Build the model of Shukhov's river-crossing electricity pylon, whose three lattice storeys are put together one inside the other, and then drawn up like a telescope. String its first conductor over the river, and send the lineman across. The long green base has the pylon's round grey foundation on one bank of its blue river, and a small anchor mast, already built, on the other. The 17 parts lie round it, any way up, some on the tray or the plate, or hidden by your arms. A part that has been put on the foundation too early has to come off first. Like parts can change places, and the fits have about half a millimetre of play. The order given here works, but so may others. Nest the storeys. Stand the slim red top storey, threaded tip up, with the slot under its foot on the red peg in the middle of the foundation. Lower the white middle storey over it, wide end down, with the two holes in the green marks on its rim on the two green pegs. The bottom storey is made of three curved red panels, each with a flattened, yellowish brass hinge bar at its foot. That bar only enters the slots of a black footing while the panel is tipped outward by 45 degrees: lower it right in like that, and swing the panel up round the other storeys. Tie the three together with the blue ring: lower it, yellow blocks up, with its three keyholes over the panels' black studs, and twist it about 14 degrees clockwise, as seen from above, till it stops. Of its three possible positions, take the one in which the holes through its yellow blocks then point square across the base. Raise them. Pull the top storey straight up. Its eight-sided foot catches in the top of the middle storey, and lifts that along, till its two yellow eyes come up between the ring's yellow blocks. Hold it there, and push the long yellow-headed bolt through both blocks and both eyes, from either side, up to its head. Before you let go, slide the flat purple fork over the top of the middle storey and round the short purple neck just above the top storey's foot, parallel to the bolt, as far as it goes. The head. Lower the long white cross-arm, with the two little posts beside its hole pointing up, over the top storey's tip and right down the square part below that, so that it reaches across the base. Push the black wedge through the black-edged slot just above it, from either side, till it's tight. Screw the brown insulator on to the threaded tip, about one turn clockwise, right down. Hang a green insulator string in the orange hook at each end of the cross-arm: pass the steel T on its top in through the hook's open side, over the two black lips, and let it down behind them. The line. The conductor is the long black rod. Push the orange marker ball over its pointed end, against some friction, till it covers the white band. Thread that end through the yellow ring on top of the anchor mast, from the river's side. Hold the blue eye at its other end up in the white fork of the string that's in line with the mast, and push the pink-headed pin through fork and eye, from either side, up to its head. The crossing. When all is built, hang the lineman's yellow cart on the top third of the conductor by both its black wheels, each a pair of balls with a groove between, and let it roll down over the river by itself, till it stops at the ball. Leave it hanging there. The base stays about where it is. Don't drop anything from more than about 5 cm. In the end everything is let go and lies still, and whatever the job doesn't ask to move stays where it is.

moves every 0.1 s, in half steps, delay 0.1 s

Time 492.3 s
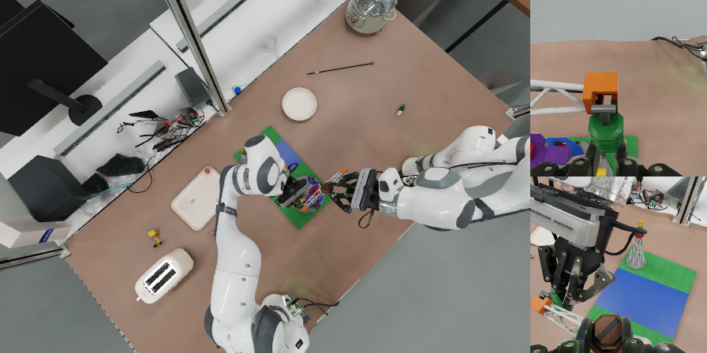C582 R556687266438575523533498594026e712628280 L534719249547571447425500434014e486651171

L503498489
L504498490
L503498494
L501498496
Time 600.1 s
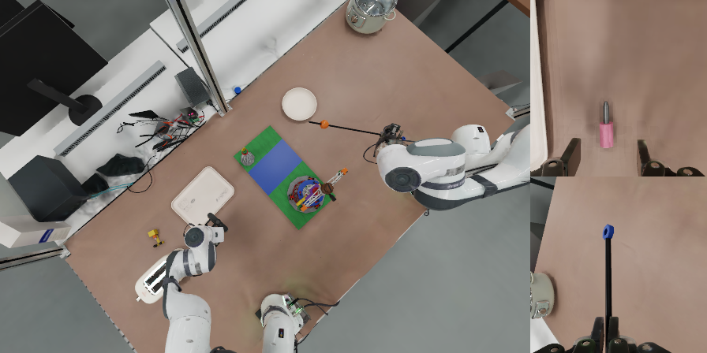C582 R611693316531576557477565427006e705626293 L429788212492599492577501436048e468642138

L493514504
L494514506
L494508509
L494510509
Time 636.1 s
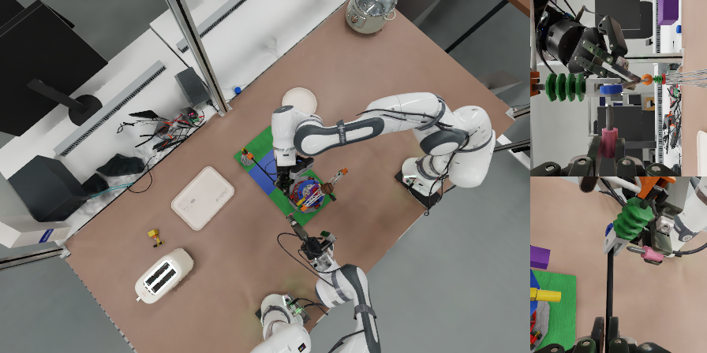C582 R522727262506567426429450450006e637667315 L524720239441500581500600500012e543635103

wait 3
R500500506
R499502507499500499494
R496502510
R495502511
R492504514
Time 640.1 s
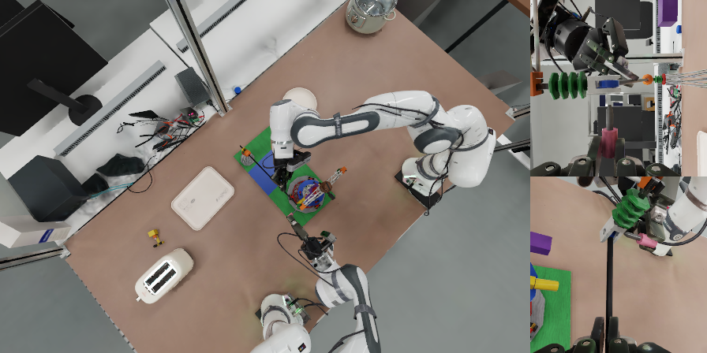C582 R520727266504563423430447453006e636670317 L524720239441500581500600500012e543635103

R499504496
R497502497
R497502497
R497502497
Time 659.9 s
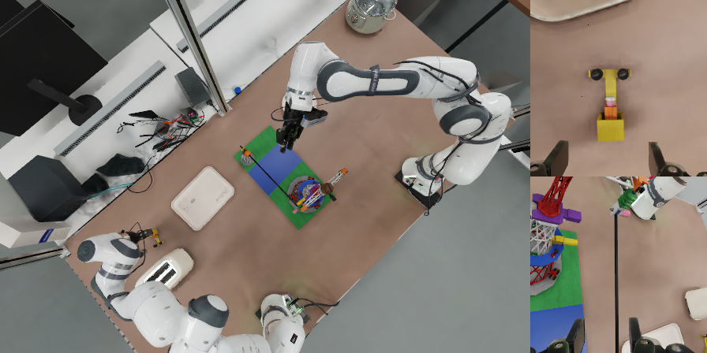C582 R520701303483570431432441457039e650657328 L352771213500600499411499455067e452666157

L497502503
L497526506503500500500
L497550509
L497574509
L493584510
L489580509
L486570509
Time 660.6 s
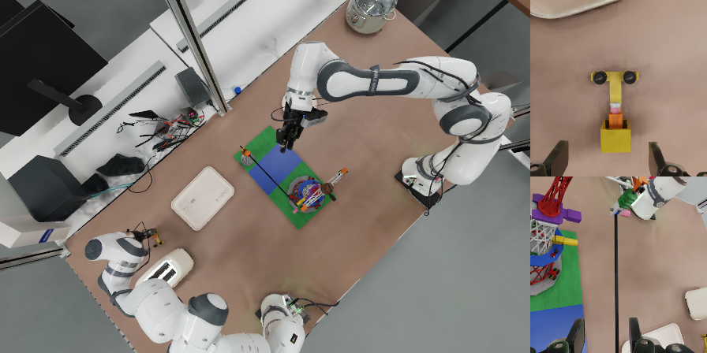C582 R520701303483570431432441457039e650657328 L353780213500600500411500455067e451668158

L486558509
L483546509
L483538509
L483532509
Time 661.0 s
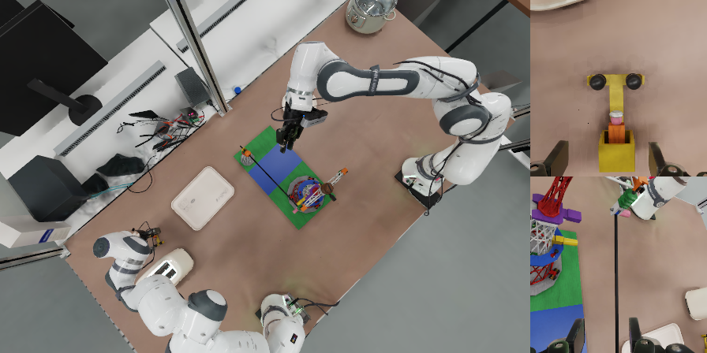C582 R520701303483570431432441457039e650657328 L353787213500600499411500455067e450671159

L483532509
L482530510
L482532510
L482534510
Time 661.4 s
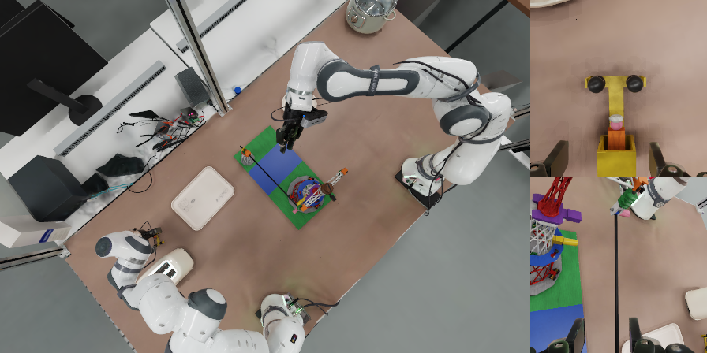C582 R520701303483570431432441457039e650657328 L353789213500600499411500454067e449673159

L482528510
L482524510
L482518510
L480514512
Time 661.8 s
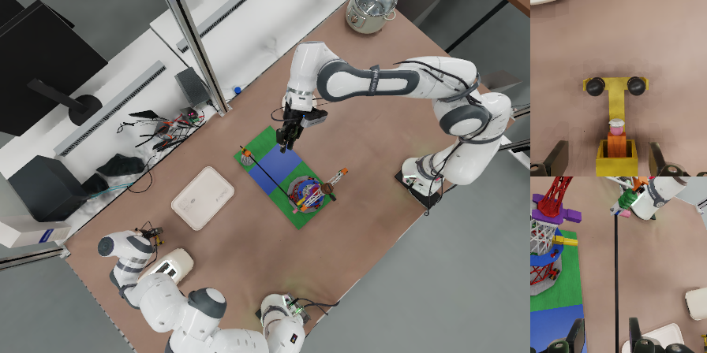C582 R520701303483570431431441457039e650657328 L354791213501600499411500454067e449674160

L480514512
L480514512
L482512510
L486510509
L490506504
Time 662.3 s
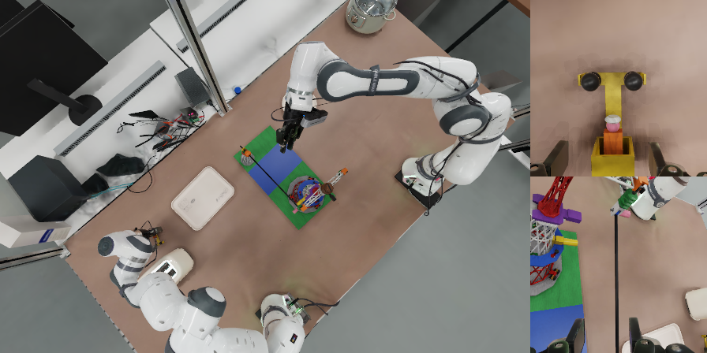C582 R520701303484570430431441457039e650657328 L352793214500600500411500454067e448676160

L494502503
hold
L503496500
L504496499
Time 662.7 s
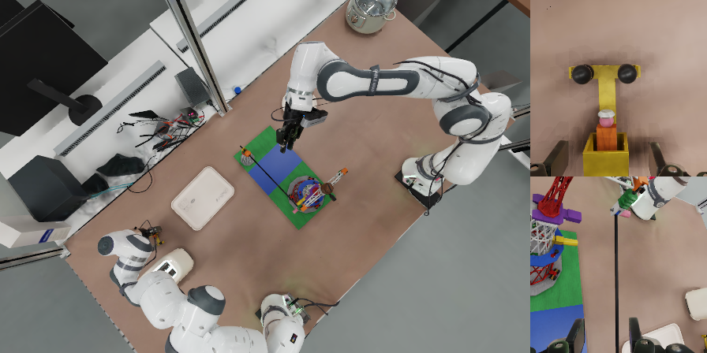C582 R520701303484570430431441457039e650657328 L350793215499600501411500454067e447677160

L506496497
L506498497
L506498497
L506498497
L506498497
L506498497
L506498497
L506498497
L506498497
L506498497
L506498497
L506498497
L506496497
L504496499
L504496499
L501496499
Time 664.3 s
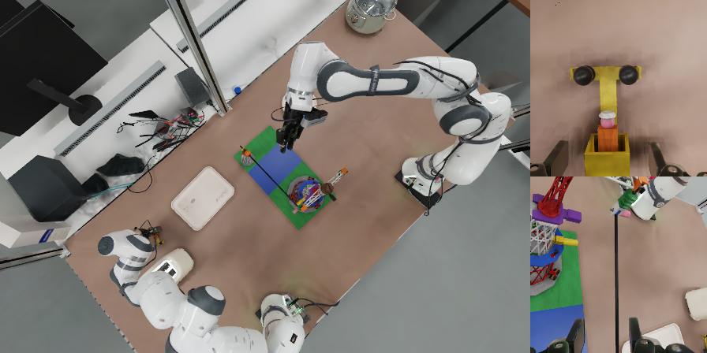C582 R520701303484570430431441457039e650657328 L351793214500600501411500454067e448677160

hold
hold
hold
hold
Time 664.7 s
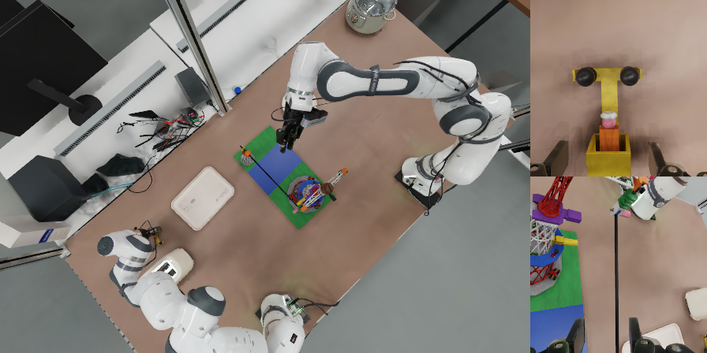C582 R520701303483570431432441457039e650657328 L351793214500600501411500454067e448676160

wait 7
L500500500501500501460
L500500500501500501460
L500500500501500501460
L499500501501498501460
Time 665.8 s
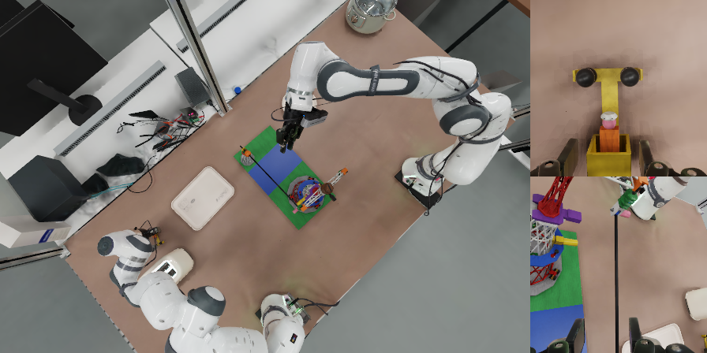C582 R520701303484570431432441457039e650657328 L351793214500600501411500455037e448676160

L499498501501498501463
L499498501501498501468
L499498501501500501468
L499500501501500501468
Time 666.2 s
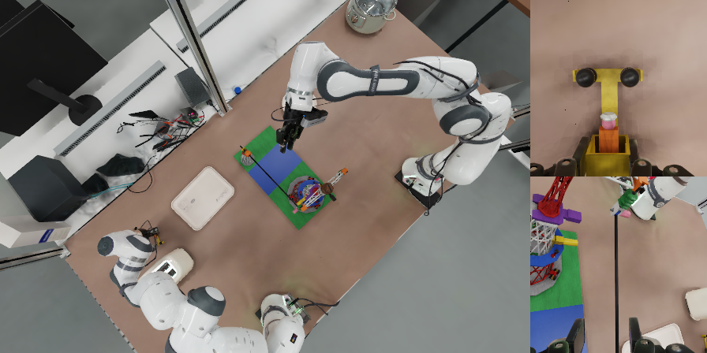C582 R520701303484570431432441457039e650657328 L351793214500600501411500454032e448676160

hold
hold
hold
hold
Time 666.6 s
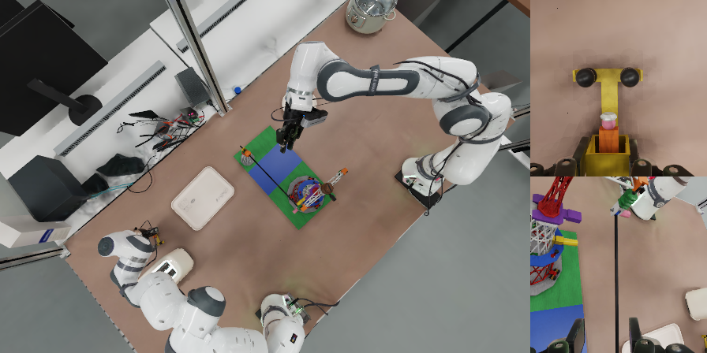C582 R520701303484570431432441457039e650657328 L351793214499600501411500454032e448675159

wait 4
L500472500
L501446501
L513420513501510496490
L529406522501518490490
L554410542503534483490
L569418558503544480490
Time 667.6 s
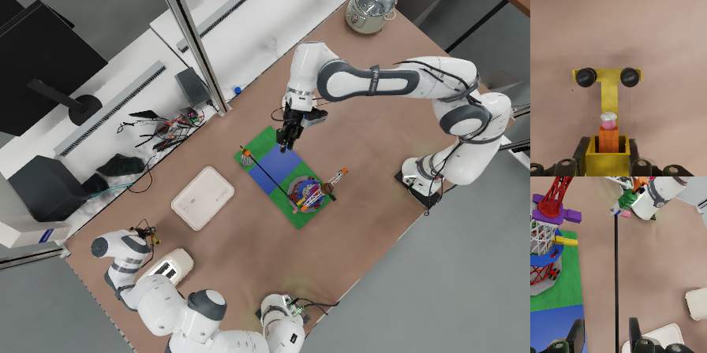C582 R520701303484570431432441457039e650657328 L353781218501600503408502462032e450671159

L586424578508562474490
L598428592512574473490
L605430596519584469490
L608432596525588469490
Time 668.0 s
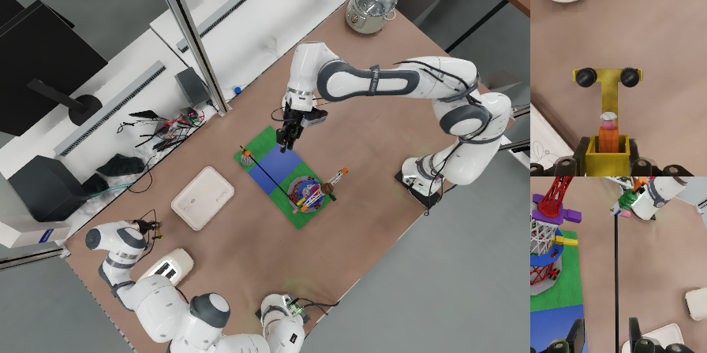C582 R520701303484570431432441457039e650657328 L370770232515599506401515497032e452667159

L607436587529590470490
L604442582535590470490
L602450573541590473490
L600458569543588472490
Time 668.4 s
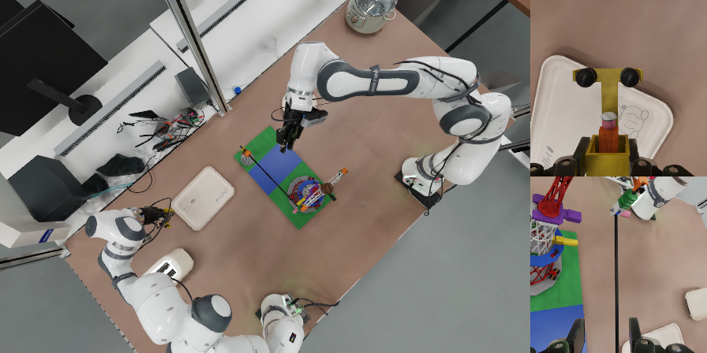C582 R520701303484570431432441457039e650657328 L389760246533594510415525547032e453667159

L597468561551586474490
L597474555553584474490
L595480548559580476490
L597482541563578478490
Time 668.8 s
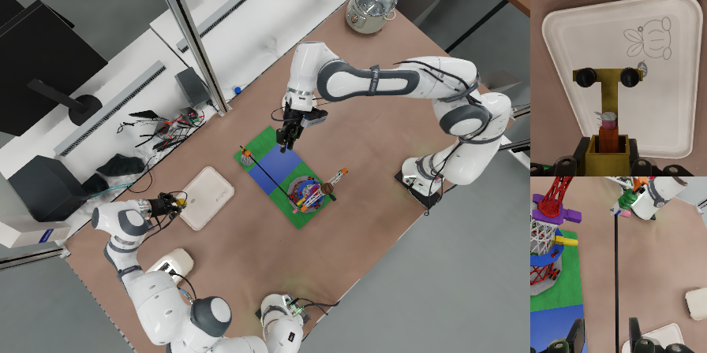C582 R520701303484570431431441457039e650657328 L407754255549586515449515585032e452668159

L598486531568574479490
L602488521570572482490e488496478
L603492514575568483490e490488470
L603494508579564487490
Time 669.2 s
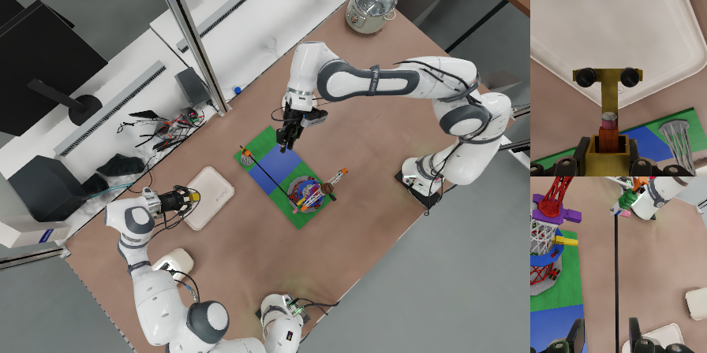C582 R520701303484570431431441457039e650657328 L424752262565573522487483598032e451668156

L603496503582558493490
L603494497585554496490
L603492489586548500490
L603492486589544503490
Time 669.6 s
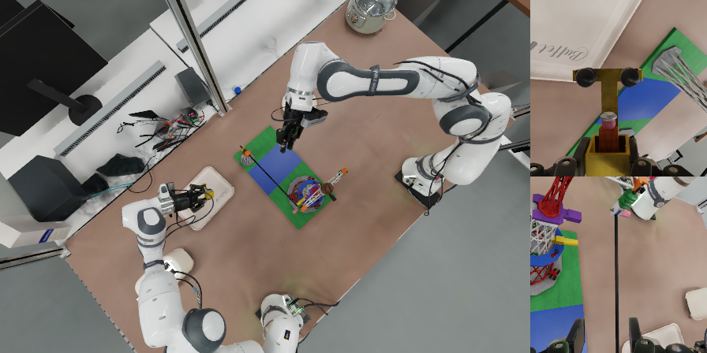C582 R520701303484570431431441457039e650657328 L441752264576559529514442580032e449666151

L603494480592540506490
L603494477593536507490
L603494474595530511490
L601492473598526514490
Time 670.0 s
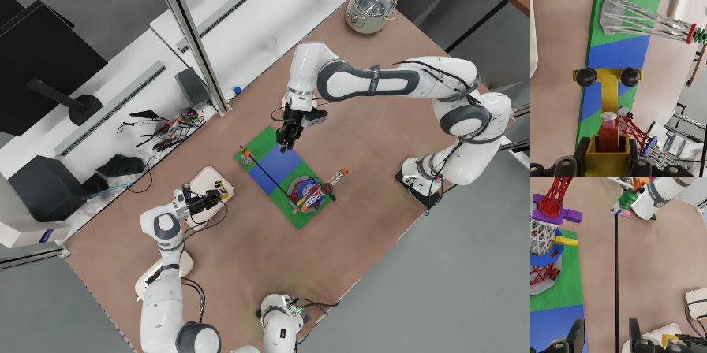C582 R520701303484570431431441457039e650657328 L459752263582544538529412538032e447664143

L599490470596520516490
L593488470595516517490
L593484470596510518490e478506423
L593482473599506521490e469524420
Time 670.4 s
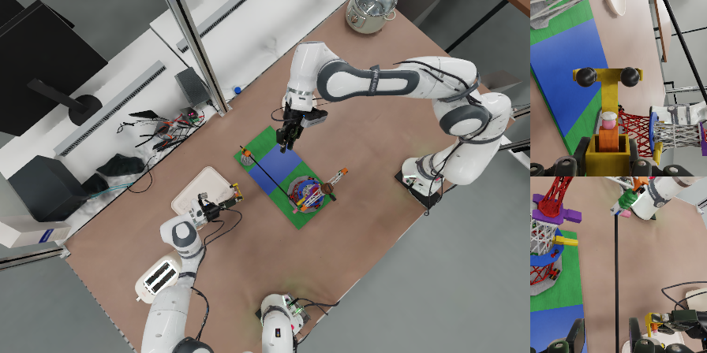C582 R520701303484570431431441457039e650657328 L476753258583531546540409489032e445663134

L597478472602502524490
L600474472604498525490
L599464470605492527490
L599456470607488528490
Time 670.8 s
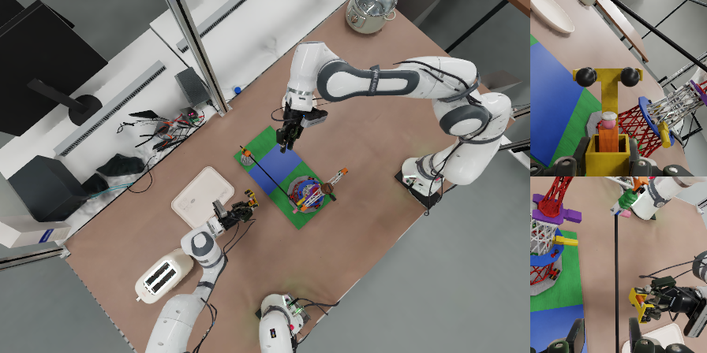C582 R520701303484570431431441457039e650657328 L491754252581521554551429451032e442665125

L597448486597486527490
L598442503588484521490
L580444538562486510490
L566448567541488501490
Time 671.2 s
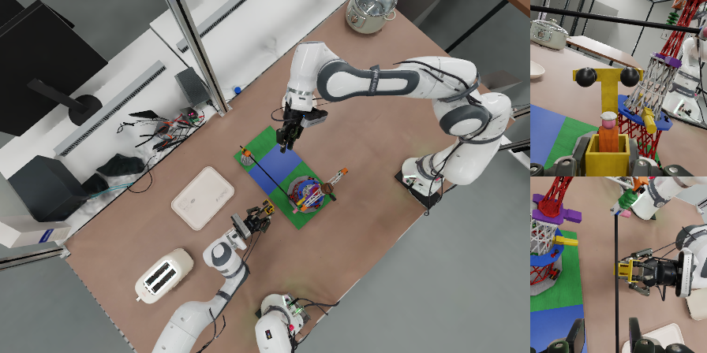C582 R520701303484570431431441457039e650657328 L512753245578508562562469428032e435680114

L544452581523490494490
L532460587514490494490
L510466573508492494490
L491470561508492494490
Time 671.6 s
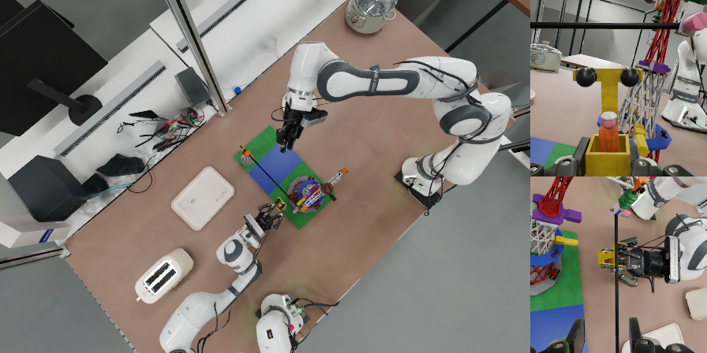C582 R520701303484570431431441457039e650657328 L523751251577504564562475426032e431693117

L475472548507492493490
L465472542507490493490
L465474539506490494490
L468474536506492494490
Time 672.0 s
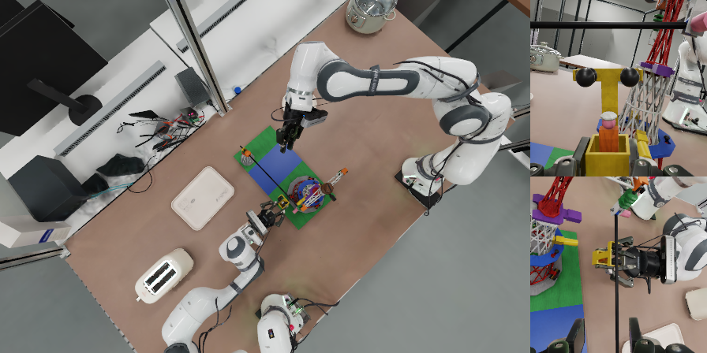C582 R520701303484570431431441457039e650657328 L523751253577504564563475426032e430695120

L472476532506492494490
L482480521506494494490
L492488511504498496490
L499494501e499504499
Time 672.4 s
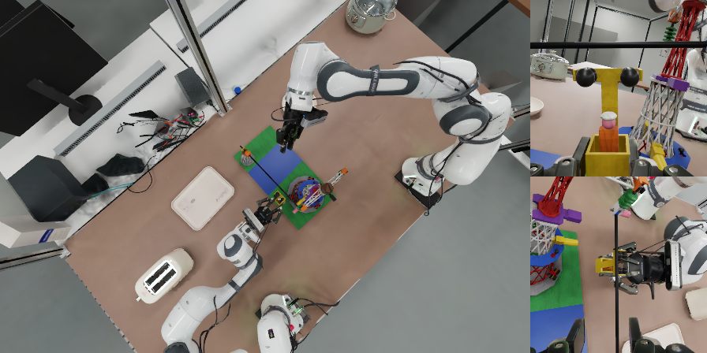C582 R520701303484570431431441457039e650657328 L520748258575500567565475428032e430697120

hold
L503502494
L501502493
L501502493
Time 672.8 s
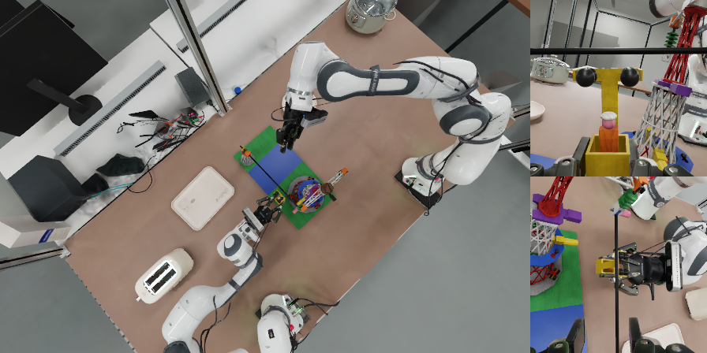C582 R520701303484570431431441457039e650657328 L520747258574499567565475428032e430699120

L501502493
L501502493
L501502493
L503502494
L503502494
L503504494
L503504494
L500504494
L501504496
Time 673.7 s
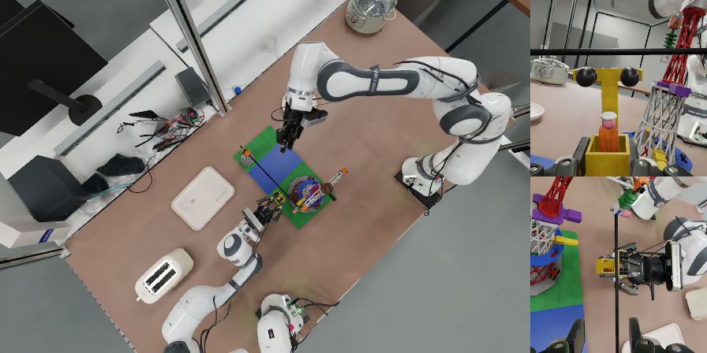C582 R520701303484570431431441457039e650657328 L520747258575499567564475428032e430699119

L501504496
L500502497
hold
hold
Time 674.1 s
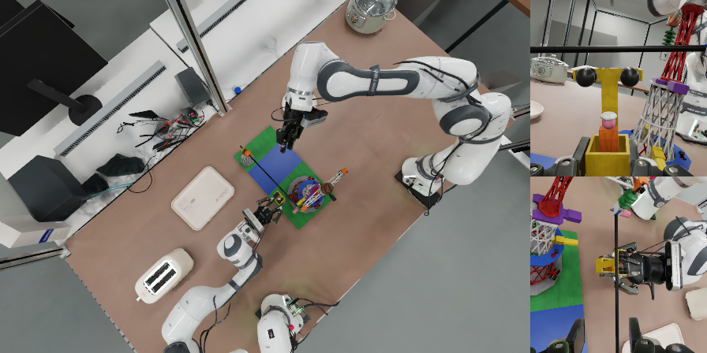C582 R520701303484570431431441457039e650657328 L520747257575500566564476427032e430697119

hold
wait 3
L516500515
L532500528
L547502540
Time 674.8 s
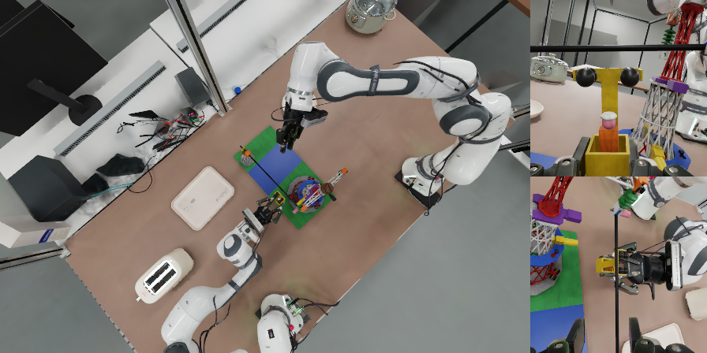C582 R520701303484570431431441457039e650657328 L521748257575500566564475427032e430697121

L556502554501498499490
L556498568
L552490576504494496490
L532474570506492494490
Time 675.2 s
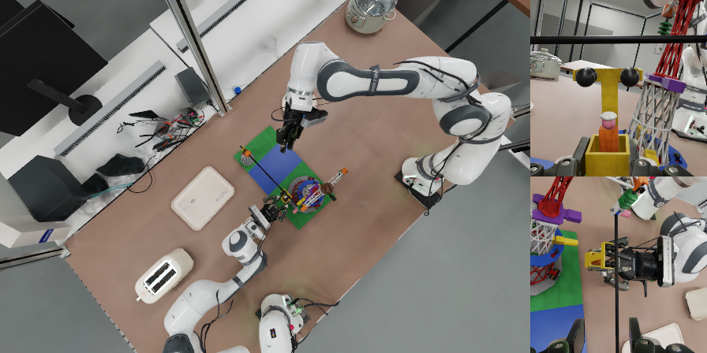C582 R520701303484570431431441457039e650657328 L528748260577502564563476426032e430699126

L515458562504492493490e503544542
L497448550503492494490e502516524
L485446538503492497490
L476460522500494500490
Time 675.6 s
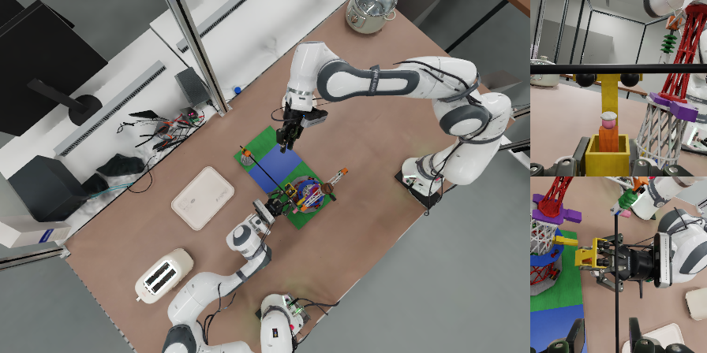C582 R520701303484570431431441457039e650657328 L531741266576498565563476426032e430702132

L472478509e500476489
L472492503
L473498496
L479498490
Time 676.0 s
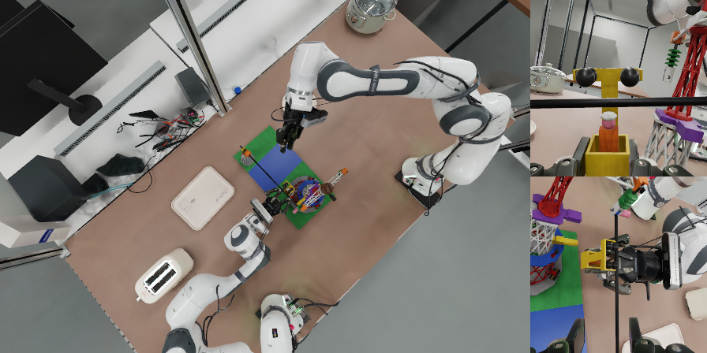C582 R520701303484570431431441457039e650657328 L528738267575498567564477427032e430700131

L483500486
L489500489
L489502489
L487502487
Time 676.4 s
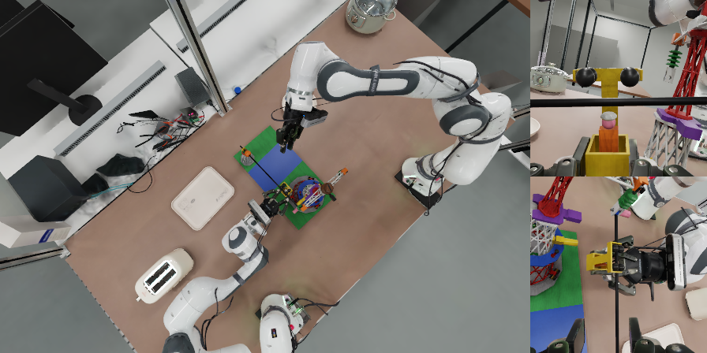C582 R520701303484570431431441457039e650657328 L526738266574498567565476428032e430698128

L486502489
L489504492
L491504494
L497504497
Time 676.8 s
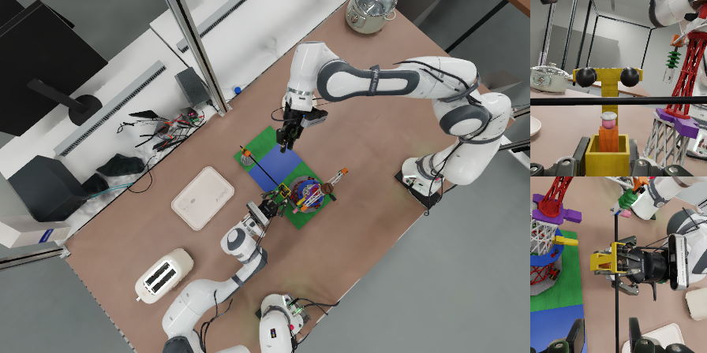C582 R520701303484570431431441457039e650657328 L525737265574498567565476428032e430697127

L499504499
hold
hold
hold
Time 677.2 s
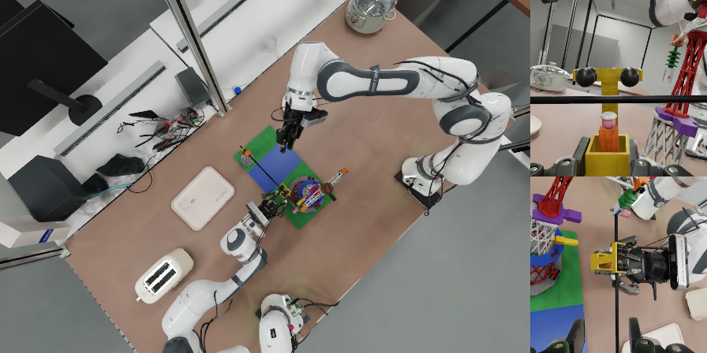C582 R520701303484570431431441457039e650657328 L525738264574498567565475428032e430696126

hold
hold
hold
hold
